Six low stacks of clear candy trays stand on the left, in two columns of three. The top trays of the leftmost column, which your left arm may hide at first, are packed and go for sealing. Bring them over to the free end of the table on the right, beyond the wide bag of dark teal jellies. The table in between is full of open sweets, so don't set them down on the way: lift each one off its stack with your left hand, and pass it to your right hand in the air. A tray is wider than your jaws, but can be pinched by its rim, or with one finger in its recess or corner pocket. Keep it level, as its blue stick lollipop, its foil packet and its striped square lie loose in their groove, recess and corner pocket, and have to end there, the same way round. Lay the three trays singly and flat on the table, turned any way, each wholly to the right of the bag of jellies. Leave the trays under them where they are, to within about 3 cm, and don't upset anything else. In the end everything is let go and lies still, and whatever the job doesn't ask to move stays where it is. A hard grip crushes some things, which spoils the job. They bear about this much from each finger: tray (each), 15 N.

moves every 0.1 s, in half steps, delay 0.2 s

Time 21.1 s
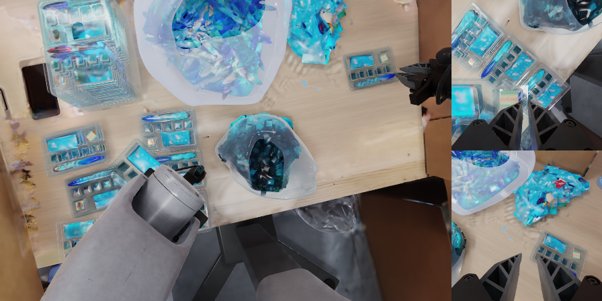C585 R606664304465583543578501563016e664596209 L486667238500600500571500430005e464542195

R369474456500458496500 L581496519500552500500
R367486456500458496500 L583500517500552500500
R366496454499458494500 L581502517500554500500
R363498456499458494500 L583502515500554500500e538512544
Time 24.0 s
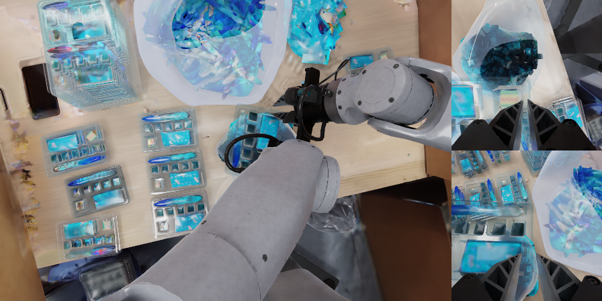C585 R535662282451587509518500598016e634581245 L528666247500600500483500402005e485546215

R492514503
R494508503500500500490
R498504502500500500490
hold
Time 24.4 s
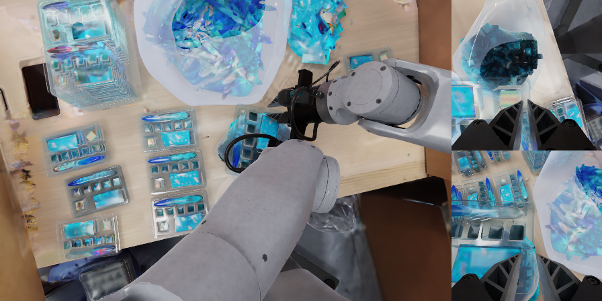C585 R534665283451587509517500598013e632582246 L528666247500600500483500402005e485546215

hold
hold
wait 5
L502500502500500500514
L502498504500500500510
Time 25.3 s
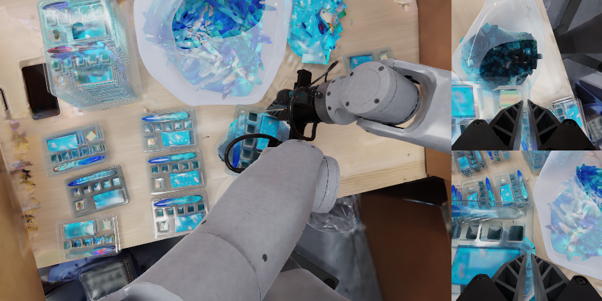C585 R533665283451587509517500598004e632583247 L528666247500600500483500402005e485546215

L502486502500500500506
L500474500
L500460502
L498454502
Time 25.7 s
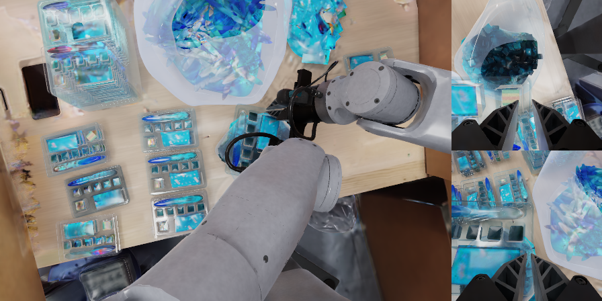C585 R533665283451587509517500598004e632583247 L528665248500600500483500402015e485546215

R520498502500508500500 L484452505502492498500
R540498506500514500500 L469452505504482496500
R568496508500524500500 L443476505507464495500
R589496512500532500500 L427498506507452491500e413514464
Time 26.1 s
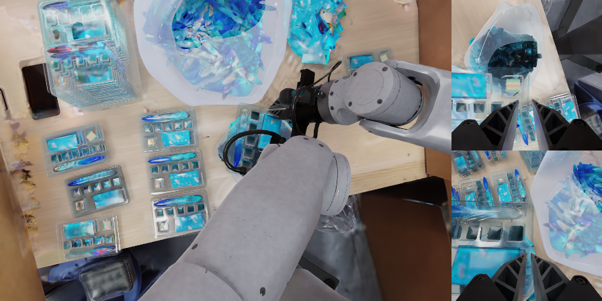C585 R536665283451587511521499598004e634583245 L526656248501600500486501401015e481542208

R615494514500540502500 L415510503507448491506e401526463
R633494518500546502500 L415514503507446489506
R643494519498550502500 L414516500507446489505
R643492519498550502500 L413514502507446489500
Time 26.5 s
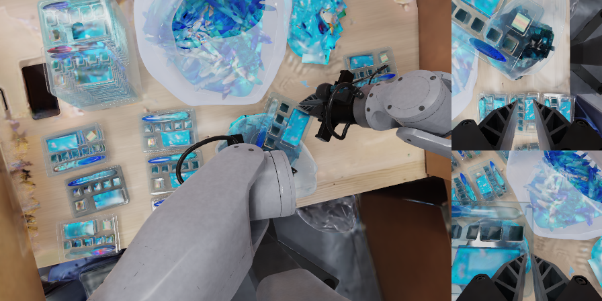C585 R555664286456587522543499590004e648586234 L512655250506600508519507402018e466544200

R643492519500550502500 L413514502507448487500
R641492519502550502500 L413514502507448487500
R641498519500552502500 L413516502507446489500
R641502517500552502500 L415514503507446489500e459526442
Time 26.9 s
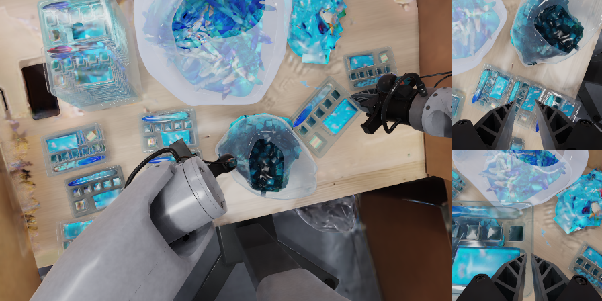C585 R580663290465587534568499573004e660592217 L497657251509598516550509414021e453549191

R637520514502550502500 L415514503507446489500e465526443
R634540510502548502500 L413514506509446489500
R619574497498534502500 L415516507509446489500
R605598489498522502500 L417516507509446489500
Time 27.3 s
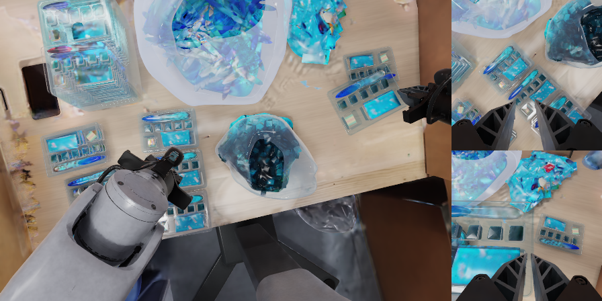C585 R611665294480586547591499541004e666601199 L477660253508596526582508444021e443556178

R590618482496516502500 L421520509509448489500
R580628479496514500500 L423526511509448487500
R566628480496512498500 L416546519505450490500
R554626479496510498500 L408562524503454494500e484538521
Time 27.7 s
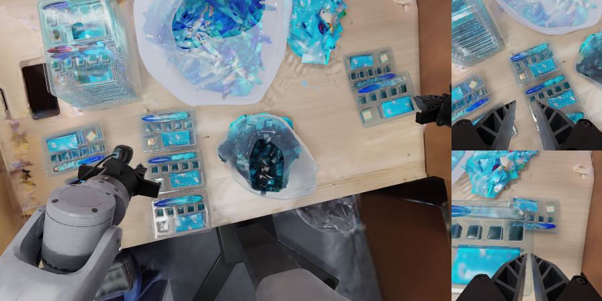C585 R629681294486586550596500527004e667603192 L463663254505594534597504474021e437562169

R531608485 L411588530500462498500
R517592489 L416604539500466500500
R503564494 L427612536496468500500
R501546494 L431610534496470500500
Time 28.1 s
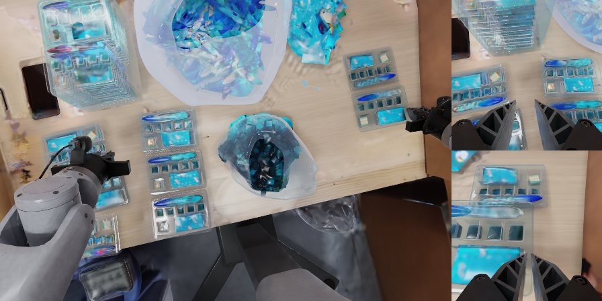C585 R641706292490586551598501519004e666601201 L443677262496592539600500510021e434571175

R498524496 L453596530498482502500
R498510496 L472584526498492502500
R498504498 L488560519e506542541
L495542512e504534524
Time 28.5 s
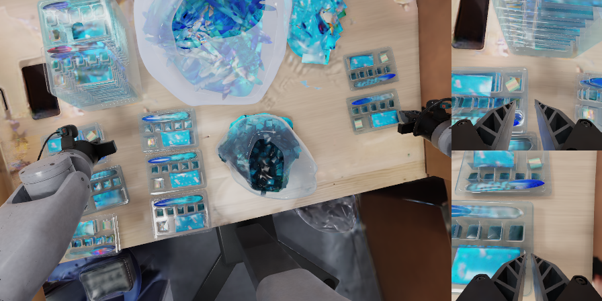C585 R641714291490586549598500520004e663599210 L431696269490592537596500527021e435580190

L500522504
L502508502
L504500504
hold
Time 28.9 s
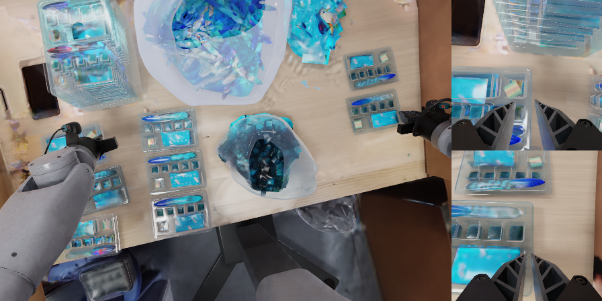C585 R641714291490586549598500520004e663599211 L429704271489593536596500528021e436585195

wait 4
L500502502
R500502500 L498502504
L498504504
R500502500 L497504506
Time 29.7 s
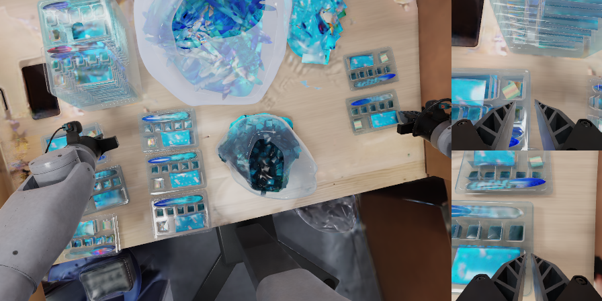C585 R641714291490586549598500520004e663599211 L430704271489593536596500528021e436585196

R500502500 L499504506
hold
R498502500 L500504502
R500502500 L500504502
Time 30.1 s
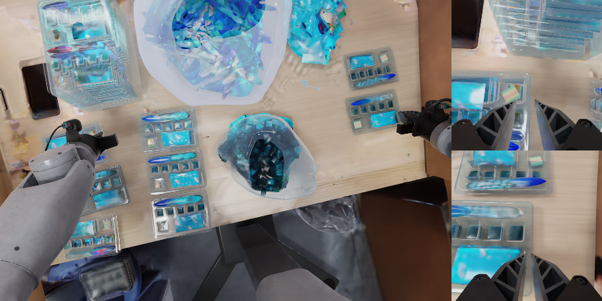C585 R641715291490586549598500520004e663599211 L429704273489593536596500528021e436586197

R500504500 L500504504
R500504500 L497504506
L497504506
L500502504
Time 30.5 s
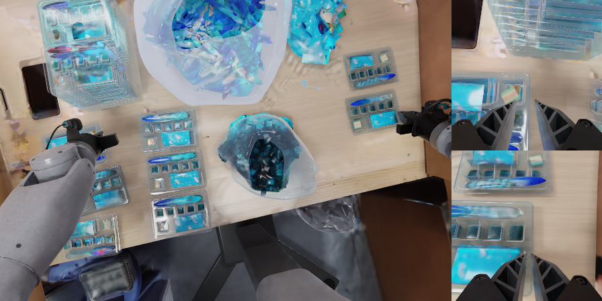C585 R641715291490586549598500520004e663599212 L429705273489593536596500528021e437586198

R500502500 L500502504
R500504500 L500504504
L498506504
R498502500 L500504504
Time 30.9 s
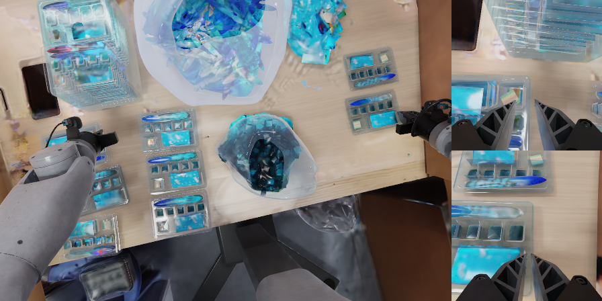C585 R641715291490586549598500520004e663599212 L429706274489593536596500528021e437587199

R498502500 L497504506
L500502504
R500504500 L500504502
R500504502 L500506500
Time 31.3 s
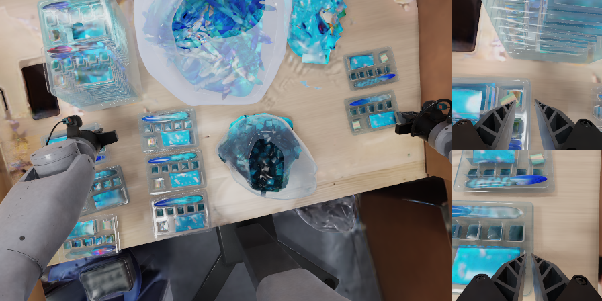C585 R641716291490586549598500520004e662599213 L429706275489593536596500528021e437587200

R500506500 L500506502
R500504500 L500506502
R500506498 L500506502
R498504500 L500506502
